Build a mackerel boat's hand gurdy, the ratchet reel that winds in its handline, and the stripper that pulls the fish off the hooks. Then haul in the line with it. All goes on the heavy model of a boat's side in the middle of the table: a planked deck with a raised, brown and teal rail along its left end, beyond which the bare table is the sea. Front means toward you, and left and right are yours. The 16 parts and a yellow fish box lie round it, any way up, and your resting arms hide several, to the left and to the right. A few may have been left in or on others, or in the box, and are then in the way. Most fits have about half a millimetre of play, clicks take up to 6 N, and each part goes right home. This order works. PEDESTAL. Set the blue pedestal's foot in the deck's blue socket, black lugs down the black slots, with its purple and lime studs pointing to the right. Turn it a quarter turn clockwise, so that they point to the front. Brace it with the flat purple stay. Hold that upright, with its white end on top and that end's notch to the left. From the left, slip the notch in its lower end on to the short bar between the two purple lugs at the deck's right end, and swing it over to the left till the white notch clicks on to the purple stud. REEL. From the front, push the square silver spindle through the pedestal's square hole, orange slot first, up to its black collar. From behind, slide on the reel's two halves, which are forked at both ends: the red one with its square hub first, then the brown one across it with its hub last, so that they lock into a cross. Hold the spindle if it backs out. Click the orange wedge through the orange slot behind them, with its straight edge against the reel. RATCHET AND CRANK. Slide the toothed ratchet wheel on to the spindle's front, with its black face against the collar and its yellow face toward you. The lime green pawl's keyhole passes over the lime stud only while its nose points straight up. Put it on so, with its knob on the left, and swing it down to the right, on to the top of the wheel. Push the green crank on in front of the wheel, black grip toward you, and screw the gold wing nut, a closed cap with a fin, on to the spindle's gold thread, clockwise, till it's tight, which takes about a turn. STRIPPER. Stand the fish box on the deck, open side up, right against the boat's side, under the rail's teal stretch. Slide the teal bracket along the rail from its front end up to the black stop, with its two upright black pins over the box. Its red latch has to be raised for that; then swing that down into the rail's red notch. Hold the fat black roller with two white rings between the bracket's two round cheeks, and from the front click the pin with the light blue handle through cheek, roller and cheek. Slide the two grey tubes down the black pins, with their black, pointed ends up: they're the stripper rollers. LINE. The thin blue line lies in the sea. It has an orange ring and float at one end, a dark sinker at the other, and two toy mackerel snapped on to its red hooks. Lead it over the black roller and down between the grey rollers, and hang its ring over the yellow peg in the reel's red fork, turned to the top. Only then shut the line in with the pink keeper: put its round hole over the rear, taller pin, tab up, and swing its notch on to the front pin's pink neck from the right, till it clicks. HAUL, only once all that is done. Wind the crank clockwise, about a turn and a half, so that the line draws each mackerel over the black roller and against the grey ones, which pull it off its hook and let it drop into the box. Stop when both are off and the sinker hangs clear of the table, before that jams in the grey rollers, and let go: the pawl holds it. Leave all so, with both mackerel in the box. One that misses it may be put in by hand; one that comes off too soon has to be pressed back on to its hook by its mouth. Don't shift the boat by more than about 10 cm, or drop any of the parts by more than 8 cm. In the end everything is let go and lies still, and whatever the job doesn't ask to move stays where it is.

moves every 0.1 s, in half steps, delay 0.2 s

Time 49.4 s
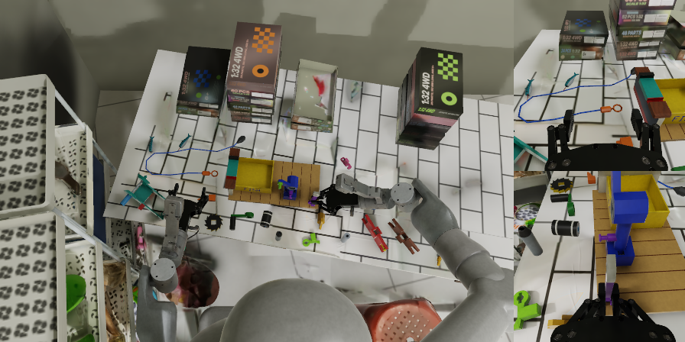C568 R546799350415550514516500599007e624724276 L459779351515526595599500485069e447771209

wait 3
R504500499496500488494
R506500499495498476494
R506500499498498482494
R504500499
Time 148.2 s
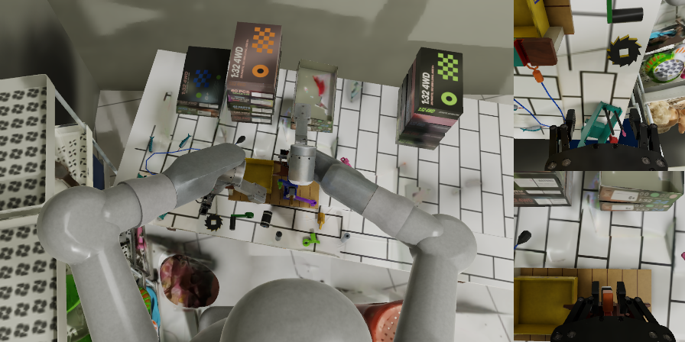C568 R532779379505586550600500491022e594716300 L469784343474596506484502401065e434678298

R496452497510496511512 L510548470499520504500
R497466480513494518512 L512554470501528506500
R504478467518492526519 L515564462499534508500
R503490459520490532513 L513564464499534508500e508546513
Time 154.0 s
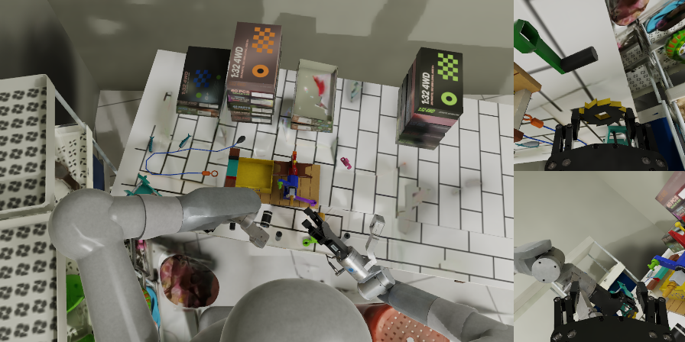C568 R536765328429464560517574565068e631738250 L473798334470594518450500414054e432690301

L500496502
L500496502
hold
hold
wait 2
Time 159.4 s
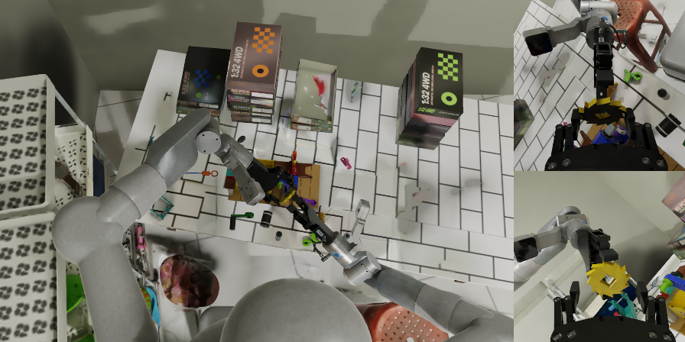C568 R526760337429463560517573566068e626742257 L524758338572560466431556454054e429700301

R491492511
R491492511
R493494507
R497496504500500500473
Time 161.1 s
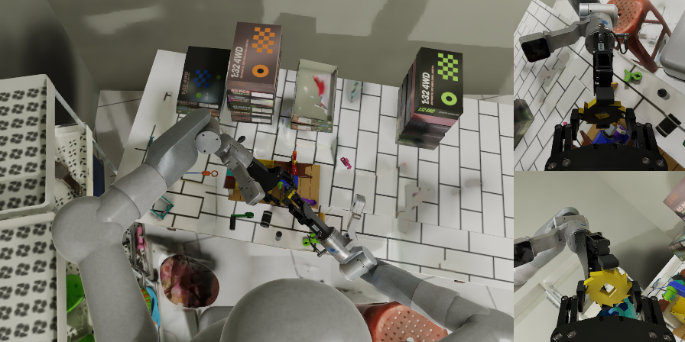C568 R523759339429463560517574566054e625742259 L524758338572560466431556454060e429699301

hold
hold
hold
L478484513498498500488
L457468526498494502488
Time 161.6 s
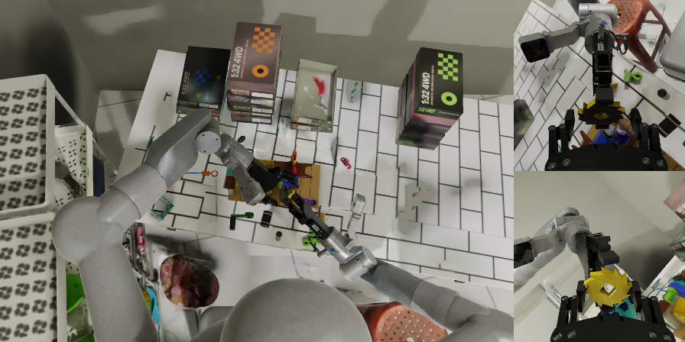C568 R523758339429463560517574566054e625742259 L524758338572560466431556454067e429699301

R502508500502510488490 L453476539497482510478
R504516497504518473490 L461490540496474517485
R503516496504520469490 L465502537494472519491
R503514496506520469490 L465504537492470519500
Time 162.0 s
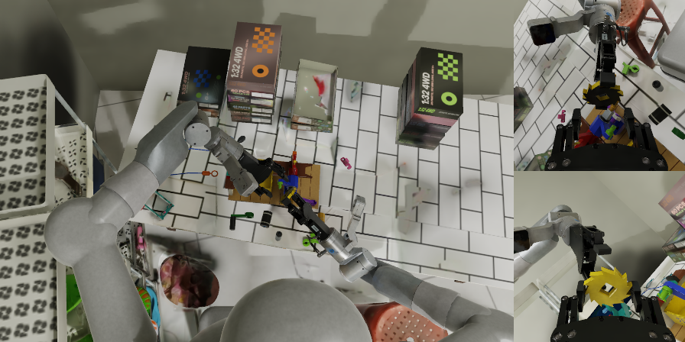C568 R524760339429467563525571565054e626741258 L517754343572563470433552447048e427697299

R501514496506518469490 L465504537492470519486e495464493
R504514497506518469490 L467502537492470519486e499462492
R504514497506520469490 L465504537493470521491
R503514496506520471490 L468504535492470519500
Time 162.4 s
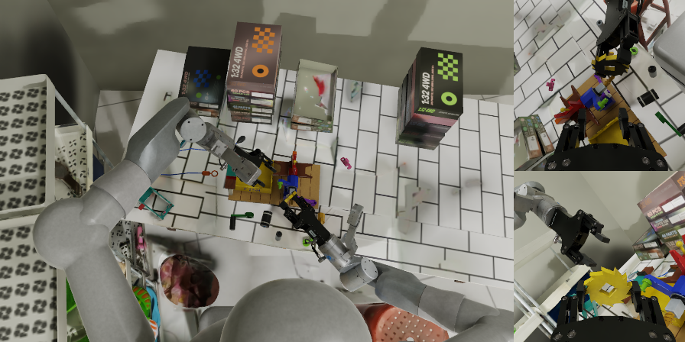C568 R524764339433481572550560562054e628738258 L511755350568571481440539431035e425692298

R501514496506520471490 L470504530494470519500
R501516496504520469490 L469504526494470519500
R499514494504518469490e495514493 L469502522492470519500
R499514494504518471490e491520491 L466502521492470519500
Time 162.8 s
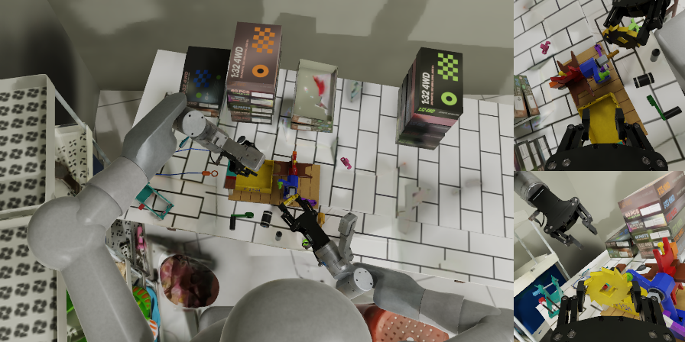C568 R526768339442493581572543555054e629737258 L504757357561579491452527417030e425687297

R501516496504520471490 L468504516492470519500
R499516494504520471490 L469504512492470519500
R499516494506520471490 L469504508492470519500
R497518492504518471490 L469502506492470519500
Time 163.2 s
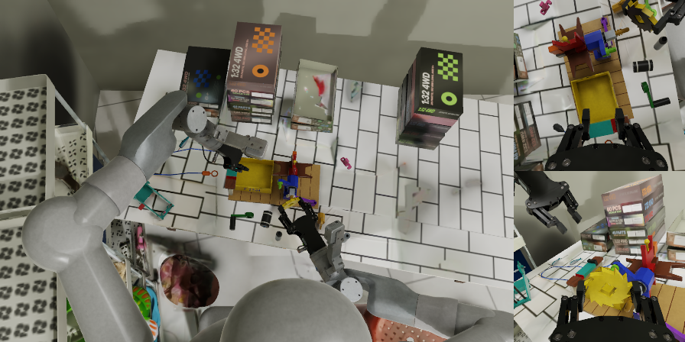C568 R527772338454502589587522545054e627740257 L498758361550586498469516406030e425682296

R497518492504518469490 L468502502492470519500
R497516494506520469490 L470502500492472519500
R497516494504520471490 L469504496492472519500
R497520494504518471490e462548489 L469504496493470521500
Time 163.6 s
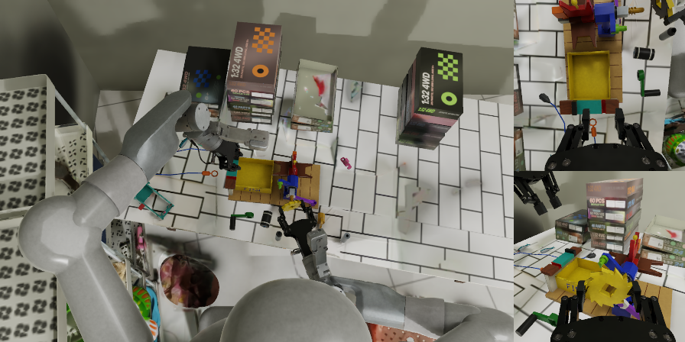C568 R527775337469507595595499531054e622745259 L491759362538593503489507401030e426678295

R497518494506518469490e459552477 L467504496493470521500
R503524494504522469490 L469502496492470519500
R501522494504522471490 L469504496492470519500
R499518496504520471490e452546474 L471504496494472519500
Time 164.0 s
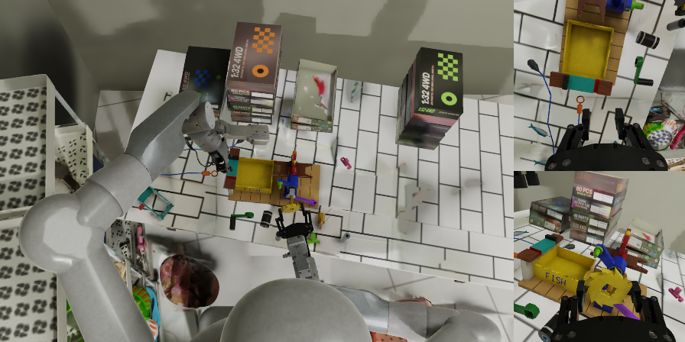C568 R528778337484508598596476517054e615754258 L485760361523597504510501401030e428675294

R496512497502510482490e467538462 L482502498498484512500
R501518496500514484490 L492500501499496504500e496508503
R505518495503518475490 Le492510501
R497512496502512484490
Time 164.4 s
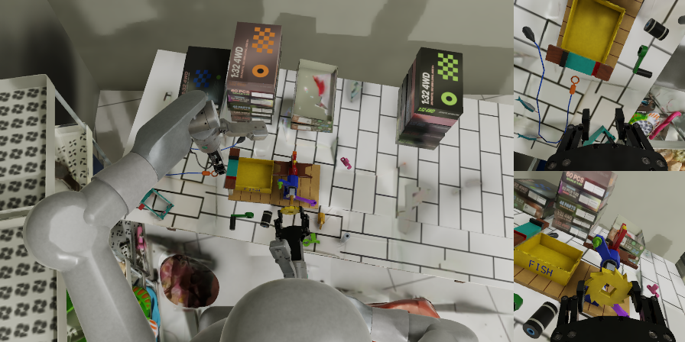C568 R528781336498507600591459505054e607761254 L481760360513599503525500403030e431674295

R499508504501506494490e477520467
R504504512501504494490e483518466
R506510511499504494490
R504508514499504496490
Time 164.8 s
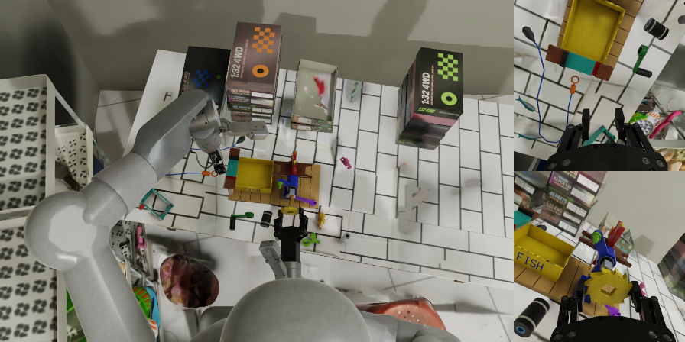C568 R528783337505504600586450498054e601766250 L481760360513599503525500403030e430675295

R502504514501504496490e483512476
R501500508e487512476
R504508499
hold
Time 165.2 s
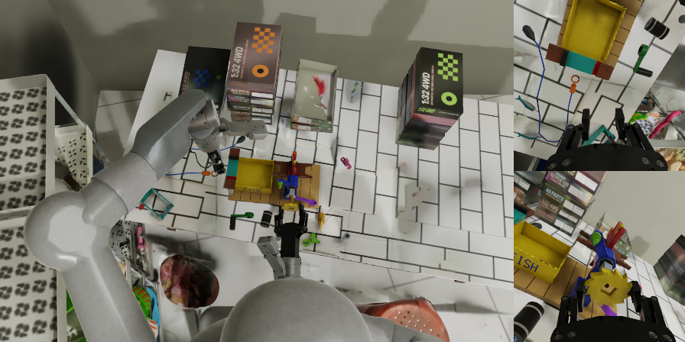C568 R529783339507503600585447496054e598768247 L481760360513599503525499403030e430675295

hold
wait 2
R499500508
R500502516498498500490
R500498514
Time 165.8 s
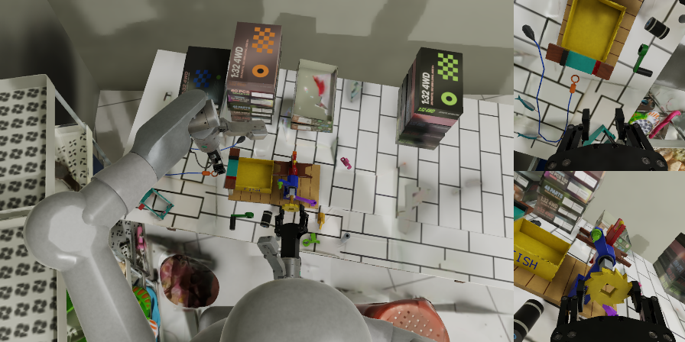C568 R529784339508504600585447496054e597768246 L480761360513599503525499403030e430675295

R504498512e488510471
R502498514e483514464
R505508509
R503504510
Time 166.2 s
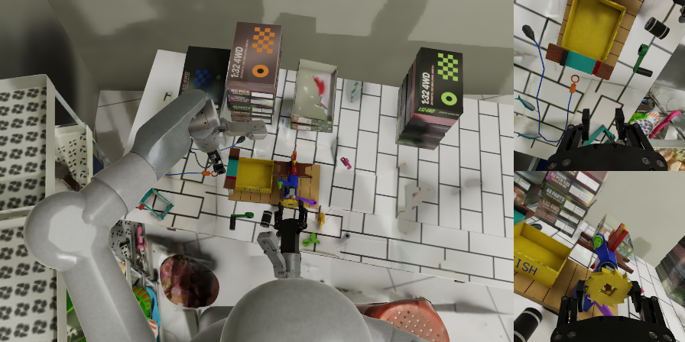C568 R528783342506504600585447497054e597769244 L480761360513599503525499403030e430675295

R501500510
R501498510e488506483
R501498510e485508480
R503504504
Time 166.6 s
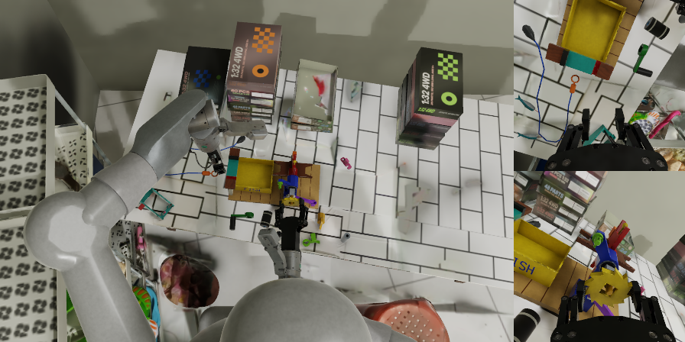C568 R529784344506505600585447497054e595770242 L480761360513599503525499403030e430675295

hold
hold
hold
hold
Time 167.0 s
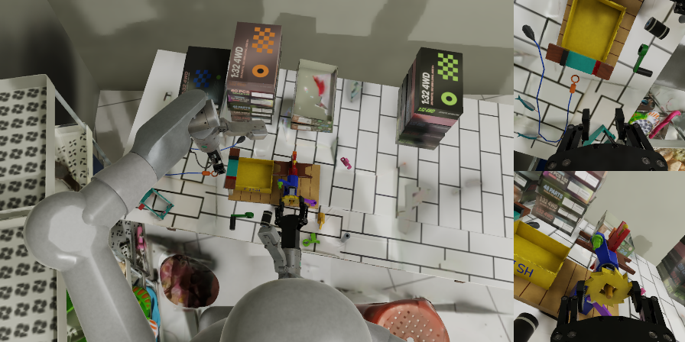C568 R529784345507505600585447497054e593771240 L480761360513599503525499403030e430675295

R501498506
R502498512
R501498510502502502490
R499498508e489504493
R499500508
R501502508
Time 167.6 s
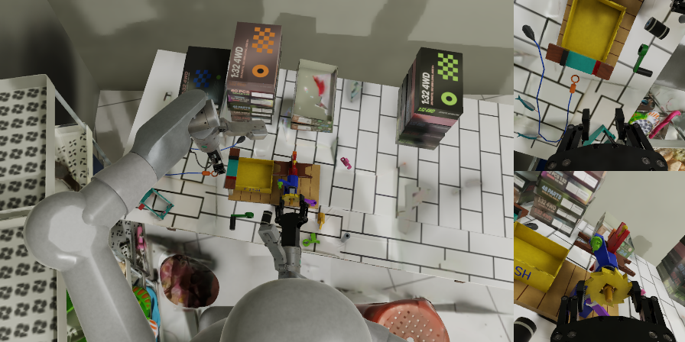C568 R529784347507504600585447496054e593771241 L480761360513599503525499403030e430675295

R501500510
R501498508
hold
hold
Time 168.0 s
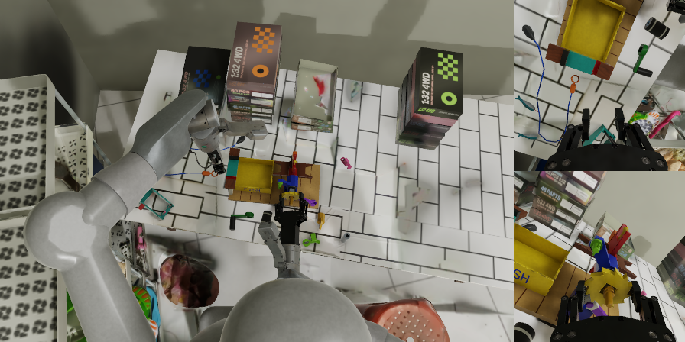C568 R529784348508504600585448496054e591771240 L480761360513599503525499403030e430675295

hold
R501500506
R502500512498500498490
R502500516
R502500516
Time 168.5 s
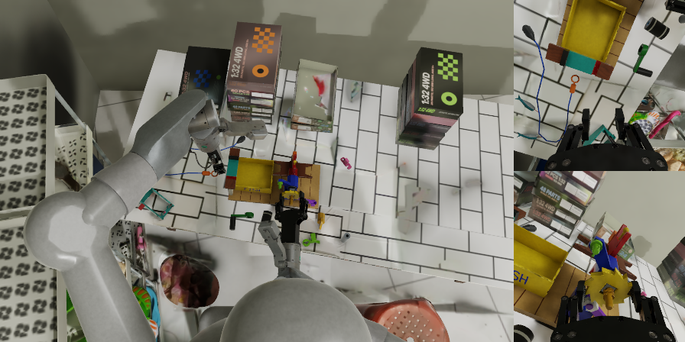C568 R529784349508504600585447496054e591771241 L480761360513599503525499403030e430675295

R502500516
R500500512e488504500
R499500506e490504497
R503500504
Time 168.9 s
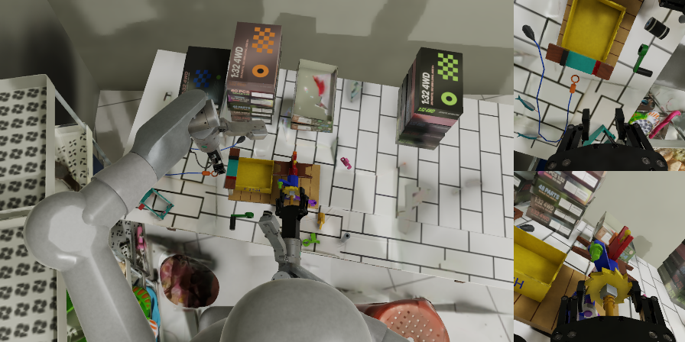C568 R529784352507505600585447496054e591771242 L480761360513599503525499403030e430675295

R503500504
R503500504
R503500504
R503500504
R503500504
R503500504
R503500504
R503500504
R503500504
R503500504
R503500504
R500500502
R500500500
R500500500500500500515
R500500500500500500515
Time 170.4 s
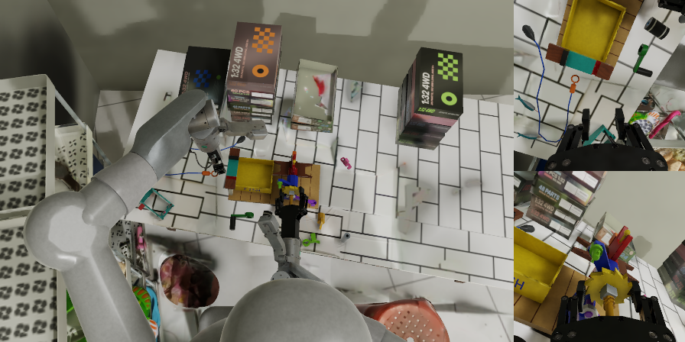C568 R529784352508505600585447496054e590772242 L480761360513599503525499403030e430675295

R500500500500500500511
hold
hold
hold
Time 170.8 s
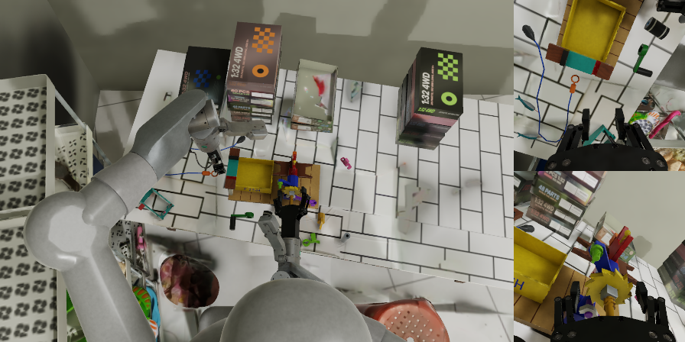C568 R529784352508505600585447496067e590772241 L480761360513599503525499403030e430675295

hold
R498498470
R494498440
R493504444
R497506450494498501500
R505504447490498501500
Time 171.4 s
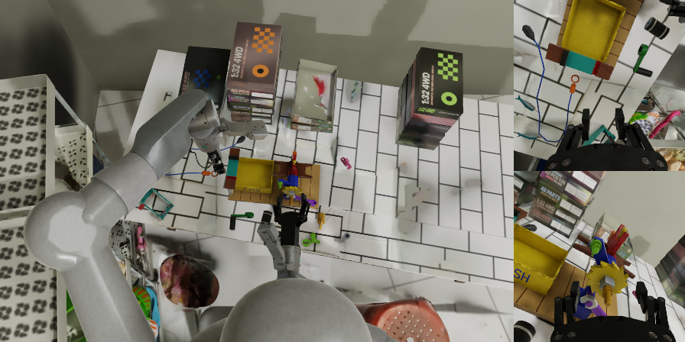C568 R529784346508504600585447496067e591772238 L480761360513599503525499403030e430675295

R513508460477496507500e516494455
R520514481467496508500e517494463
R529508492465498511500
R527508494465496511500
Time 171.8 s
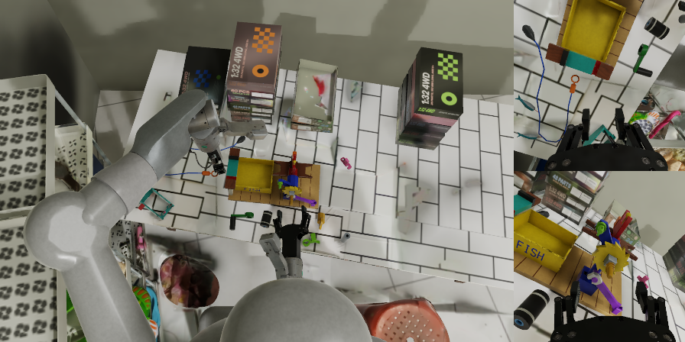C568 R530786338505517598586449504067e594771231 L480761360513599503525499403030e430675295

R530506496467496510500
R530506496467496510500
R528506496467496510500
R528504496467498508500
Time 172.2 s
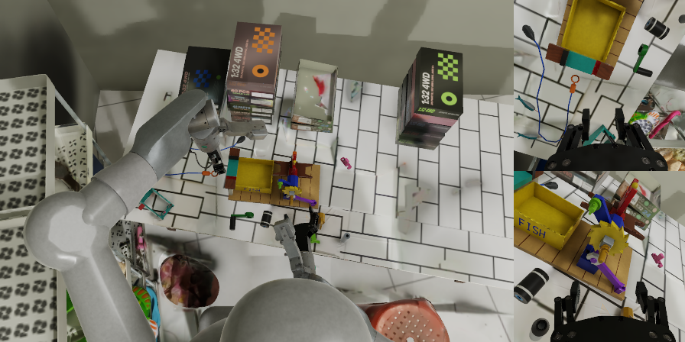C568 R535789336500542591589459519067e597770229 L480761360513599503525499403030e430675295

R528504498467498508500
R526502501467496510500
R526502499469498510500
R526500501469498510500
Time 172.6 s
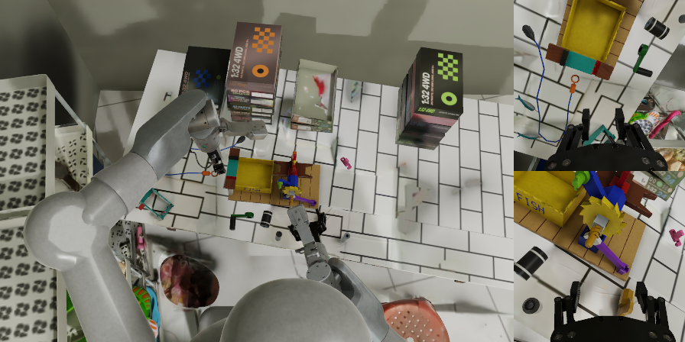C568 R540792334493564576591472531067e598769231 L480761360513599503525499403030e430675295

R531500502471498506500e578454582
R536504501470500504500e569450576
R532506496472502504500e552458558
R530506496476502503500
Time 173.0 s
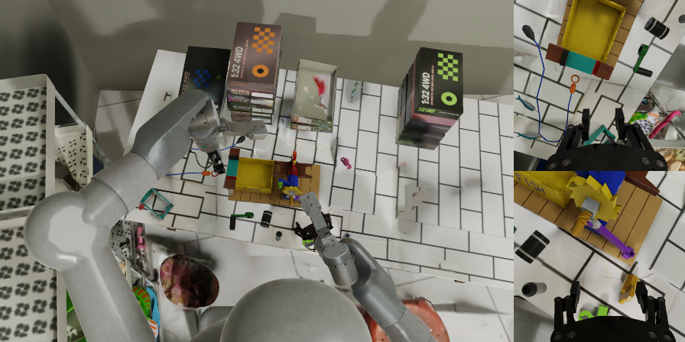C568 R543794332486580559592488538067e605765241 L480761360513599503525499403030e430675295

R518510487478506503489
R516512482482510500489e522476525
R502514471492516497480e543454535
R504512473501518490486
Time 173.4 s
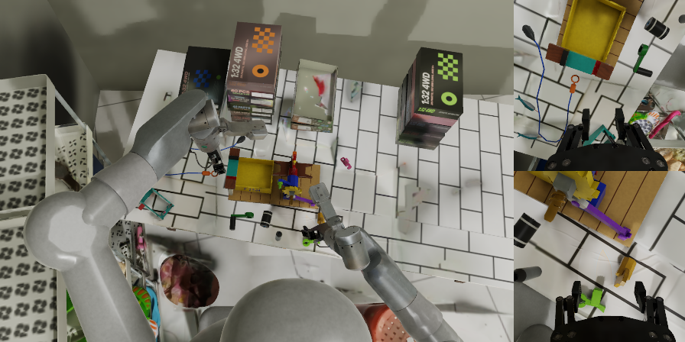C568 R547796329485589544593499536061e612759249 L480761360513599503525499403030e430675295

R496510470503512490492
R500504482503508492500e538428559
R504506499503504494476
R501508510503504496476
